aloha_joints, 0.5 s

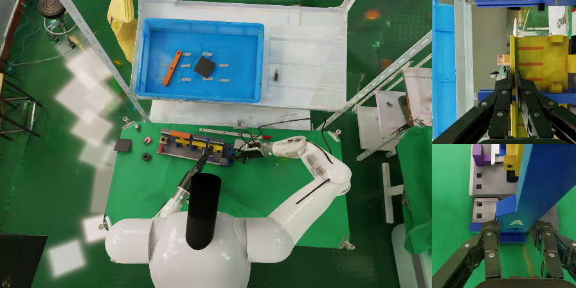R joints 103 -40 -112 67 -32 -43 -8, 394 -132 52, 14 63 -77, 98 -21 0, 34. L joints -23 66 61 -70 -43 50 -153, 396 -28 144, 85 -53 0, -1 -1 -100, 5. Camera 40 -42 1347, 30 -1 -95, -1 -100 1
[-0.408, 1.159, 1.059, -1.222, -0.748, 0.880, -2.668, 0.05, 1.802, -0.704, -1.953, 1.175, -0.564, -0.745, -0.137, 0.36]

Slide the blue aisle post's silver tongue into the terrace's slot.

[-0.408, 1.159, 1.059, -1.222, -0.748, 0.880, -2.668, 0.00, 1.812, -0.722, -1.965, 1.197, -0.574, -0.713, -0.108, 0.00]
